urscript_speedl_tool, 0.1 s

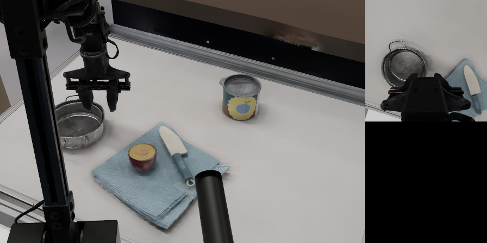R -130 470 586, 1 100 0, 100 -1 -3, 31. Camera 537, 0 66 75, 100 0 0

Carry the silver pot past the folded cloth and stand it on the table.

speedl(in_tool([-0.009, -0.001, 0.017, 0.00, -0.05, 0.01]), a=5)
rq_move(113)
